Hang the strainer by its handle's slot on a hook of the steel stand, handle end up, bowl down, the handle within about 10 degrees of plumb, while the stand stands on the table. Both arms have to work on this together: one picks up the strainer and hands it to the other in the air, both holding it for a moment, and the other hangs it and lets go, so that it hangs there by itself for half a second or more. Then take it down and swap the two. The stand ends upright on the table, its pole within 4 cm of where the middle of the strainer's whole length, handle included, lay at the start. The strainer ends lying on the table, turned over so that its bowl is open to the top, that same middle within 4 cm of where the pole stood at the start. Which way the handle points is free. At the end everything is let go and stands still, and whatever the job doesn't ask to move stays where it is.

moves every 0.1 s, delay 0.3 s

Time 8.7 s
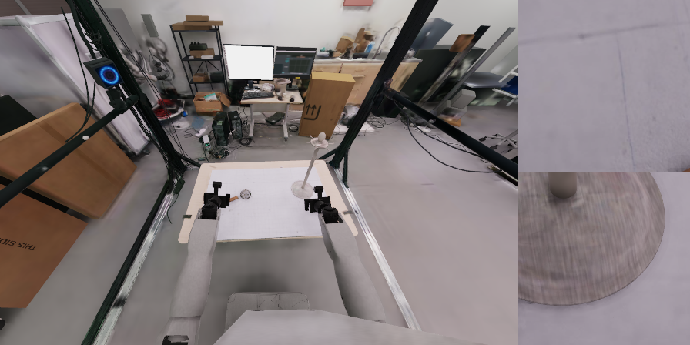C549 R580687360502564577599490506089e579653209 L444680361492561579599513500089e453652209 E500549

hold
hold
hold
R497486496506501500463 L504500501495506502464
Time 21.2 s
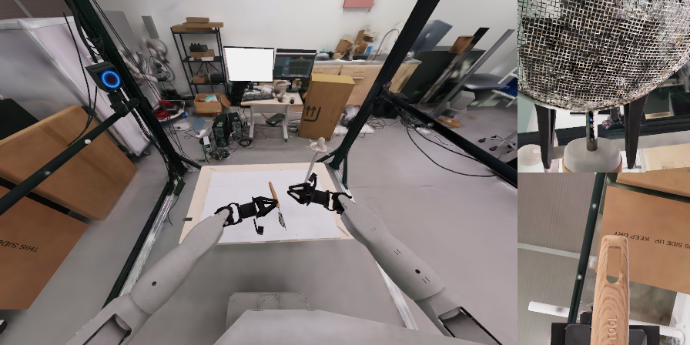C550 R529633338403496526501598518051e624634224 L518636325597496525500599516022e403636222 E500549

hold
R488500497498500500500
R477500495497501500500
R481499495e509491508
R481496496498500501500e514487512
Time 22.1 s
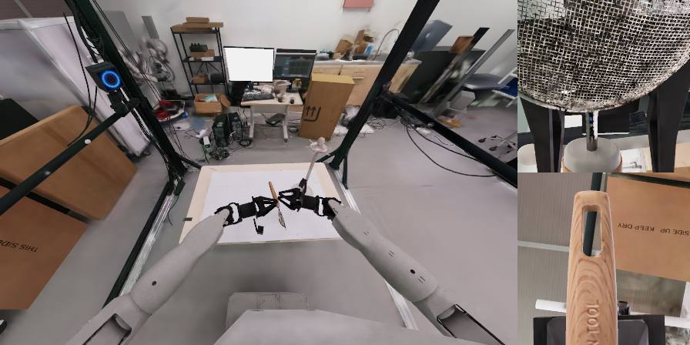C550 R520635336404498527502599513051e625633227 L518636325597496525500599516022e403636222 E500549

R492498502
R498493508
R495494506
R494498504e504493510
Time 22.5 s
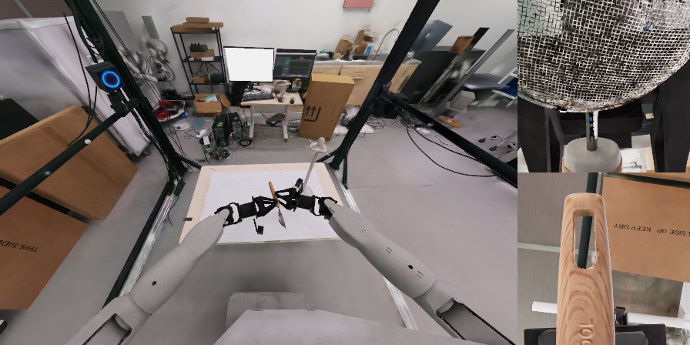C550 R515635335403498526501599512051e626631230 L518636325597496525500599516022e403636222 E500549

R492498503e505492511
R495496503
R502494505
R501496503
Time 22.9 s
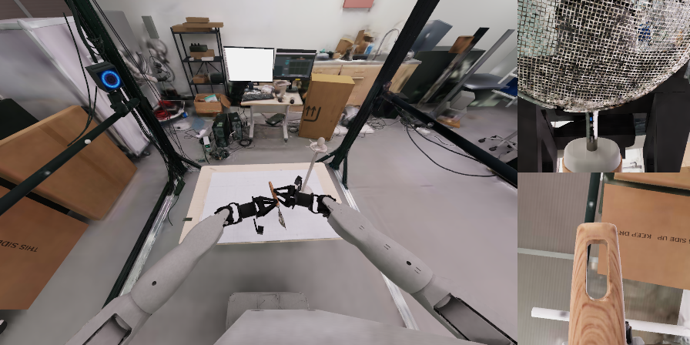C550 R512635336403498525501599512051e626631232 L518636325597496525500599516022e403636222 E500549

R501497502
R501498502
R501498501
R501498501
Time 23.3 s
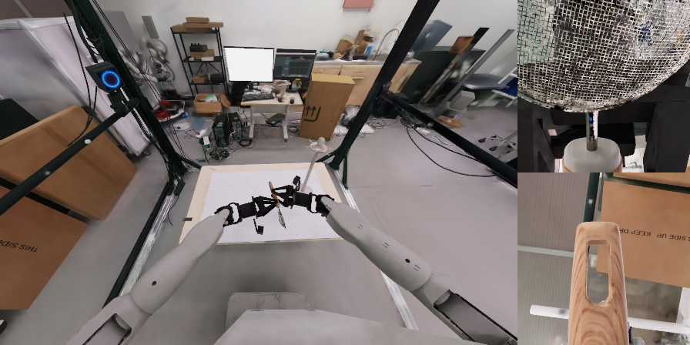C550 R512634337404498526501599512051e627630233 L518636325597496525500599516022e403636222 E500549

R500498501
R500498501
R500498500
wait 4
R500499500499500500460
R500499500499500500460
R500499500500500499463
R500499500500500499478
R500500500500500500478
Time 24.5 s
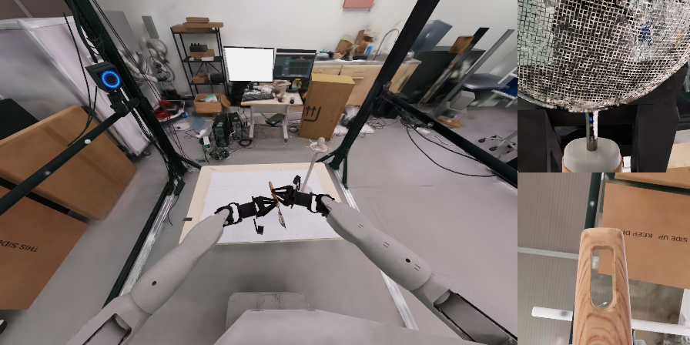C550 R512634337404497526501599512023e627630234 L518636325597496525500599516022e403636222 E500549

R501500500500500500478
hold
R500498500
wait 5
L500499500500500500534
L500499500500500500534
L500499500500500500528
L500499500500500500508
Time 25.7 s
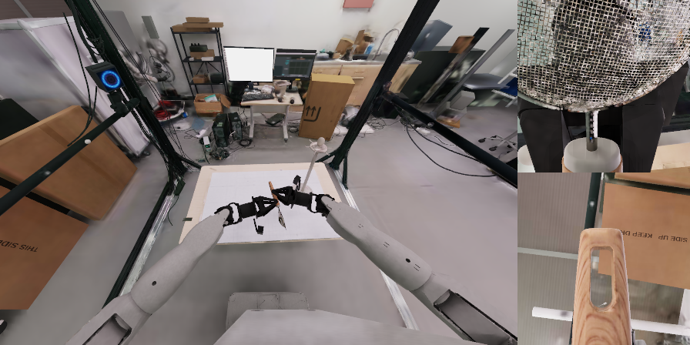C550 R512634337404498526501599512023e627630234 L518636325597496525500599516026e403636222 E500549

hold
hold
hold
R510497497505504497490 L485499496
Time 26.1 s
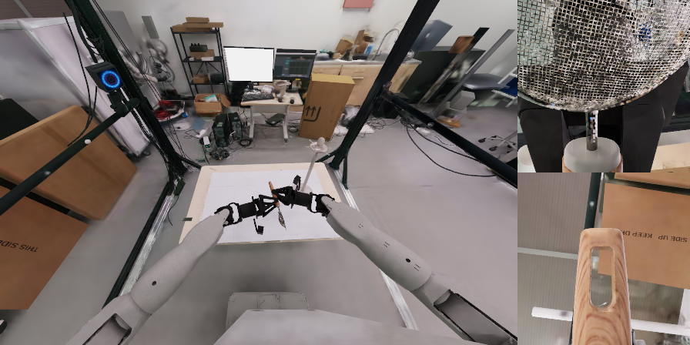C550 R512634337404498526501599512023e628629233 L518636325597496525500599516053e401636222 E500549

R521495494510508495490 L471500492
R522494494508507496490 L470503493
R523501490508507495490 L476507493494499500500e474481494
R526499491511510494490 L478505495490498497500e476481495
R529495488513511494490 L486503498489498497500
R532496489513511493490 L492503503490498498500
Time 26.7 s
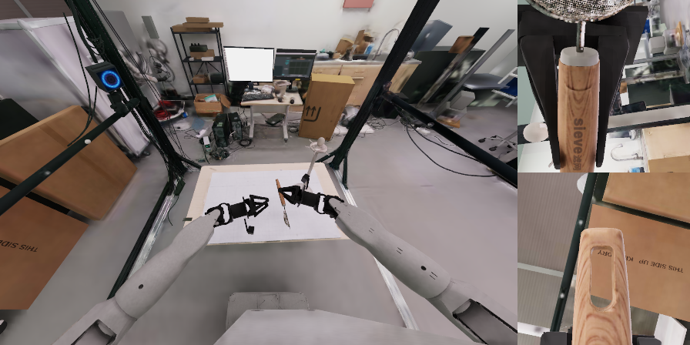C550 R521632337407501537511596525023e634625227 L507636325596496527500599515053e395632219 E500549

R531497491513510493490 L500502504488498496500
R529497492513510494490e514486474 L504502505487498495500
R528497495512510494490e511489476 L506502505486497494500e501499504
R527498496512511494490 L507503506484497494500e501499505
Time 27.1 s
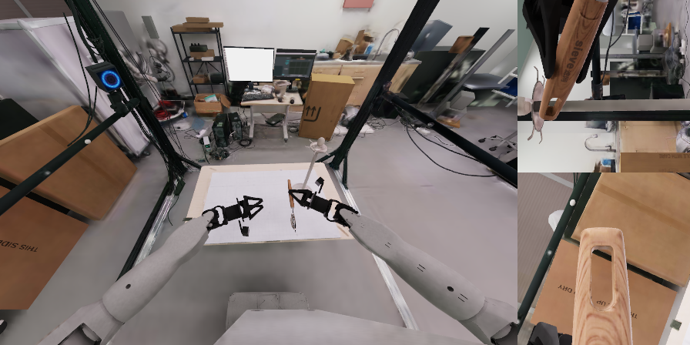C550 R535629334415499553526587543023e642620217 L503637326595495531506600497053e391629219 E500549

R525497497512510494490 L507504508484497495500
R526497498512510494490 L505501511485496495500
R527495502513511494490 L506501510485496494500
R526495503513511494490 L508501508484497494500
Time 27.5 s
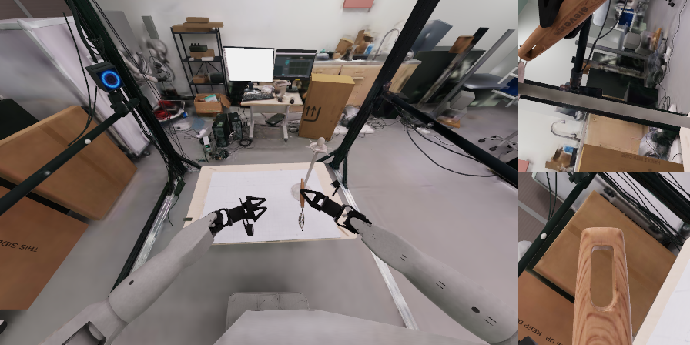C550 R544628334423496564539576551023e646616210 L506640327593495536514596477053e392630219 E500549

R524496504513510494490 L507502508484497494500
R523497505512511494490 L507502508484497494500
R523496508513511494490e495505490 L508502508484496494500
R523496510513511494490e492508492 L508503507484497494500
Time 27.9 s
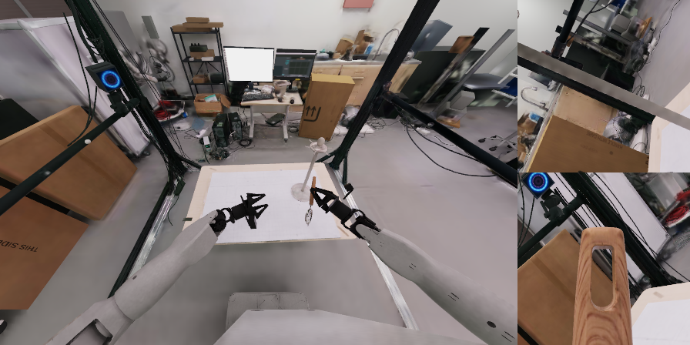C550 R555625336433488573553561559023e649613205 L507640331591497542523587457053e395632220 E500549

R521496511513512494490 L509502507484497494500
R519496511513511494490 L508502508484497494500
R517495512513511495490 L508502508484497494500
R518494514513511495490 L508502508484497494500
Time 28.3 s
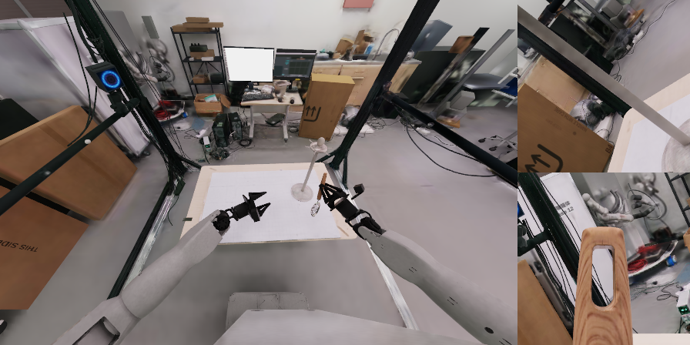C550 R566623341445478581570541559023e647615203 L510642335588500548534571438053e398634221 E500549

R516494515513511494490 L508502508484497494500
R515491516514511494490 L508501507485497494500
R514489518514511495490 L508502508485496494500
R512491518513511495490 L507502508484496494500
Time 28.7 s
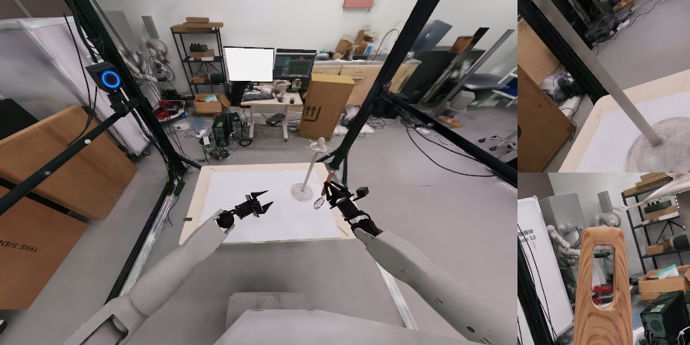C550 R572623345454470583580526554023e643619203 L513644338586505551541554426053e402636222 E500549

R510493518512510496490e473523508 L508502508484497494500
R508492517511509497490e471524508 L508501508484497494500
R503494519508507498490 L507500508485497494500
R499496519506505498490 L507499506488498494500
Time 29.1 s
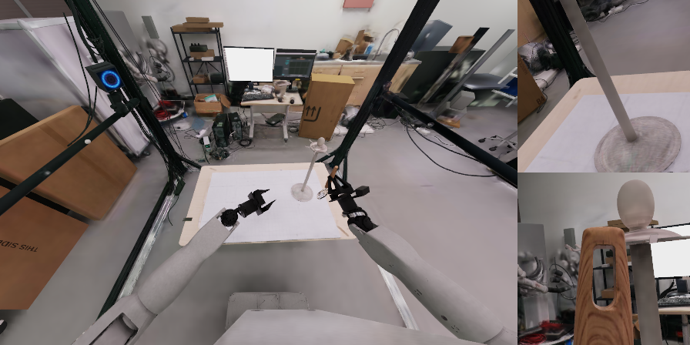C550 R578620352464456583590507543023e635627207 L515646342583511555550530419053e407639223 E500549

R499494517506504499490 L506500504490498496500
R498494513503502500490e480513510 L505500504492498497500
R497496511e482511506 L504499503494499497500
R494499508 L503499503495499497500
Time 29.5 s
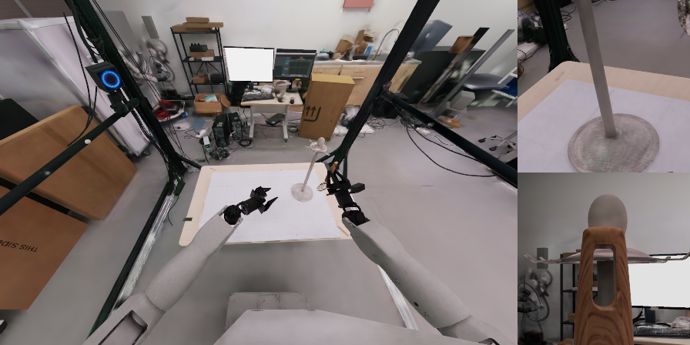C550 R579619359468451581593501537023e627634210 L517647344581516556554512417053e411641224 E500549

R493500507 L502499503495499498500
R495499507 L503499502496499498500
R496498508 L503498502496500498500
R496497507e487506505 L503499501496500498500
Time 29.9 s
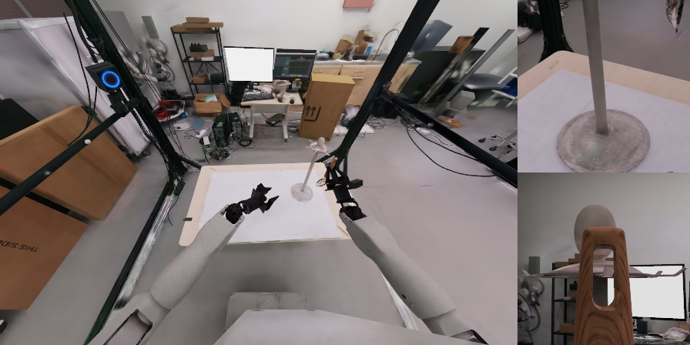C550 R578618362469450581593502536023e623636213 L518648345581517556556505417053e414642224 E500549

R496497504e488506503 L501498501e507502498
R496499501 L501498500e506502498
R497501500 L502498499
L502500498
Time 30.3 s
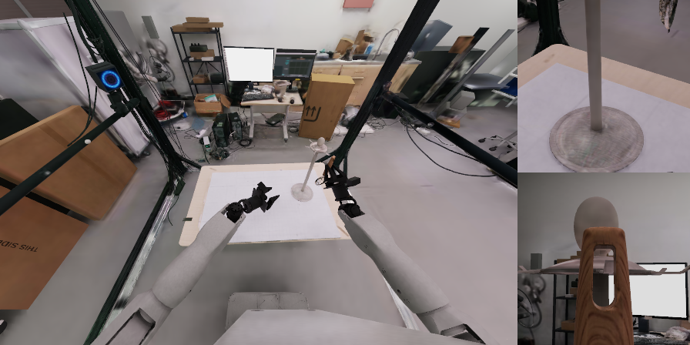C550 R578618365469450581593502536023e620637215 L518647347581518556557501418053e415643224 E500549

L501501498
hold
hold
hold
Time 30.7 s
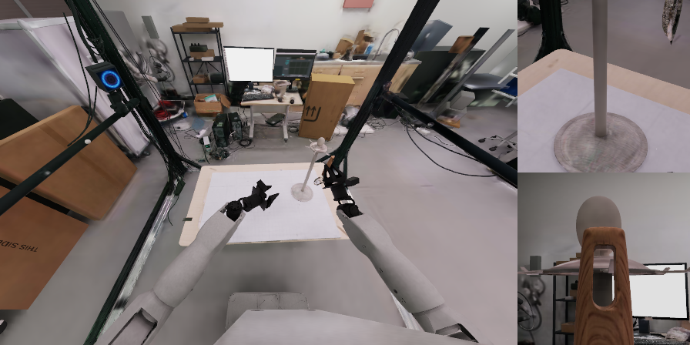C550 R577618364469450581593502537023e619638215 L518646347581517556557500418053e416643224 E500549

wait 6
R499497503
R498496505
R498495507
R498496508
R498497507e491503506
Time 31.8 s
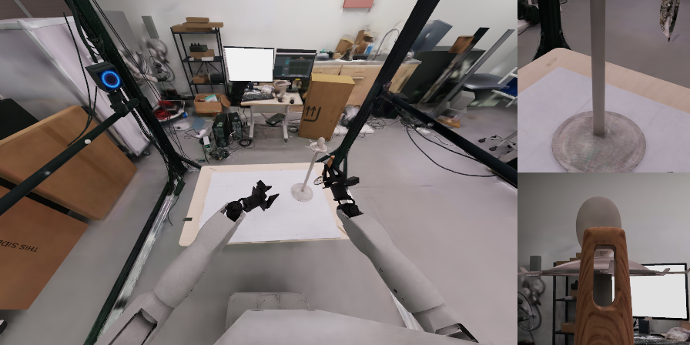C550 R577617366469450581593501536023e619638216 L518646347581517556557500418053e416643224 E500549

R498498504e492503503
R498499501
hold
R501498500
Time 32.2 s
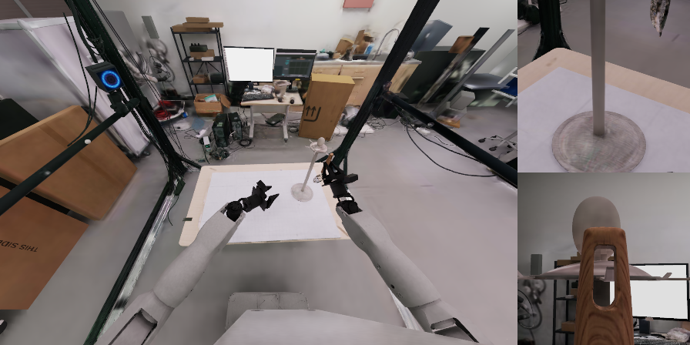C550 R576617368469450581593501537023e618639217 L518646347581517556557500418053e416643224 E500549

R501498500
hold
R503499500500497500490
R504499499500495500490
R506498501500492500490
R506497502501489500490
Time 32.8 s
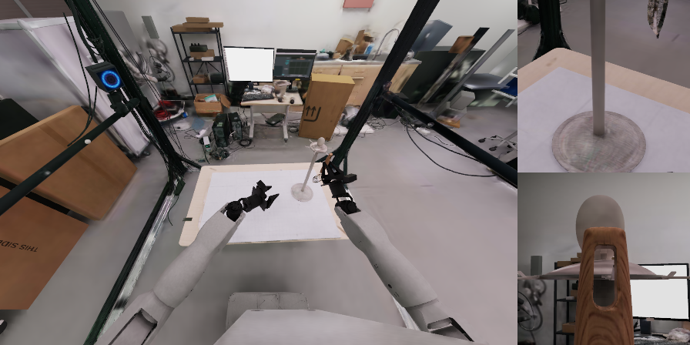C550 R575618367466450580592501540023e618639218 L518646347581517556557500418053e416643224 E500549

R505496502501494500490
R504496502e499499502
R500497499
R496500498
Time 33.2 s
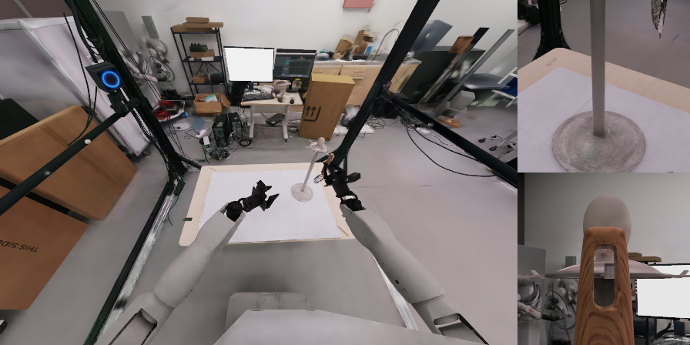C550 R578617368458450576587501549023e621637219 L518646347581517556557500418053e416643224 E500549

R497500499
R498500499
hold
hold
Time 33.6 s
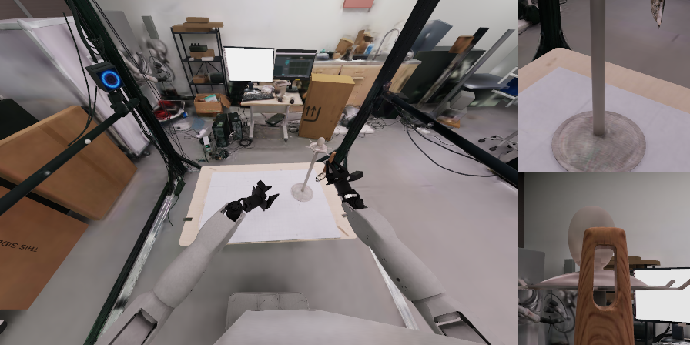C550 R579616369459449576588501548023e621637220 L518646347581517556557500418053e416643224 E500549

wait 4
R498500499
R496502498
R495503498
R497502499
R500500499
R502498499
R502499500
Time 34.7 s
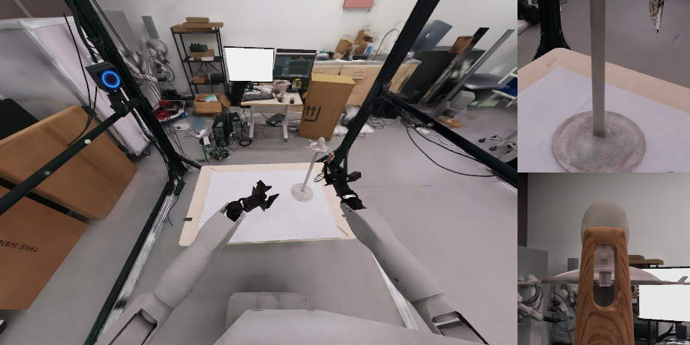C550 R576617368458450576587501549023e620637220 L518646347581517556557500418053e416643224 E500549

R502499500
R502499500
hold
hold
hold
R501499501
R502498501
R502498501
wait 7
R501499501
R502499501
R502499501
R501498500
R500498500
hold
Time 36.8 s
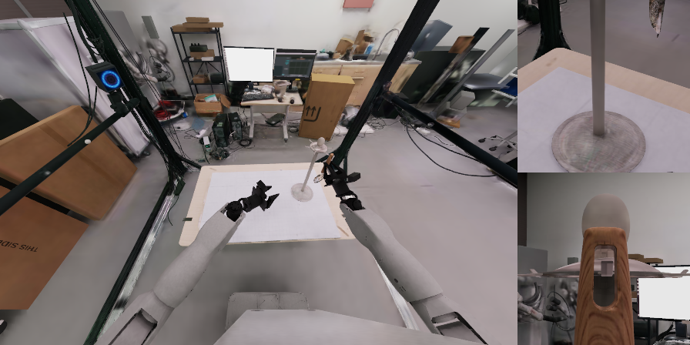C550 R577618368459450576587501549023e620637220 L518646347581517556557500418053e416643224 E500549

R500498500
hold
R498498504
R497498508
R495499510
R494497510
R494498506
R495499505
R495500507e490504505
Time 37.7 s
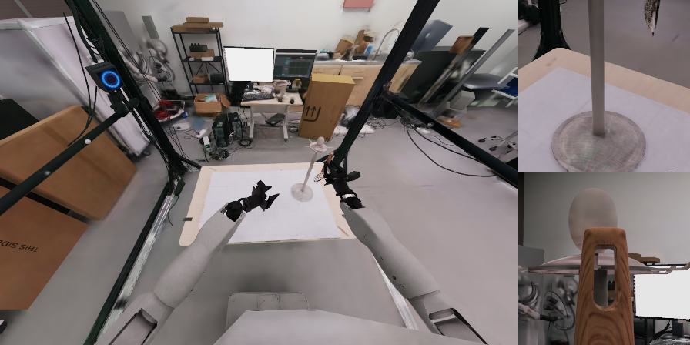C550 R577618371459450576588502548023e619638222 L518646347581517556557500418053e416643224 E500549

R494499507e489504505
R494503504
R497506502
R498506501
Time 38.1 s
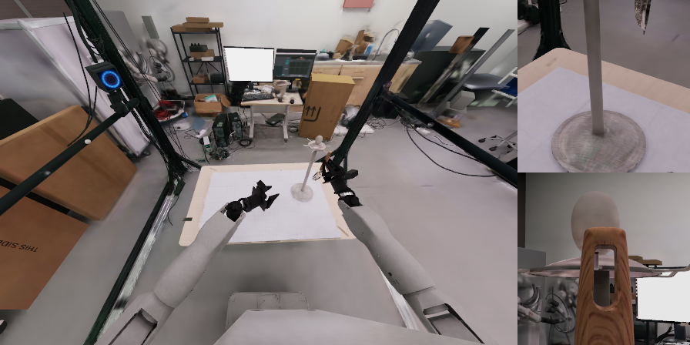C550 R576618373459449576588502548023e617639224 L518646347581517556557500418053e416643224 E500549

R498503501
R498500500
R497499500
R498499500
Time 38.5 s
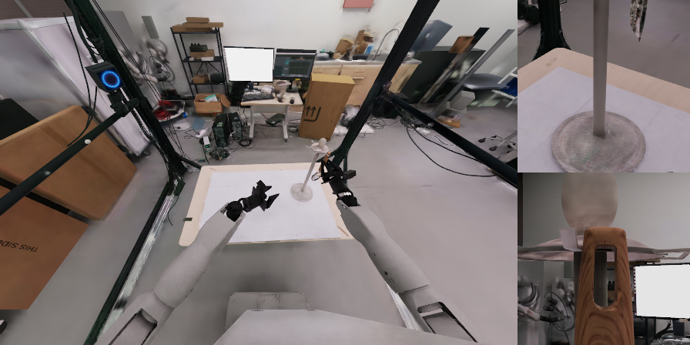C550 R576620373460450576588502548023e615639224 L518646347581517556557500418053e416643224 E500549

R498499501
hold
hold
hold
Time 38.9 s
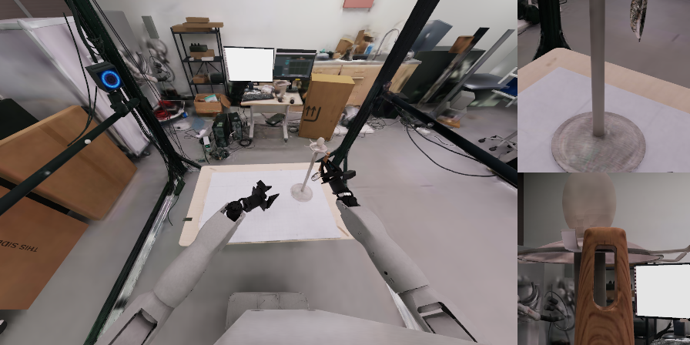C550 R576620373459450576588502548023e615639224 L518646347581517556557500418053e416643224 E500549

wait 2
R503498495
R505497489
R506497485
R508499484
R505499484
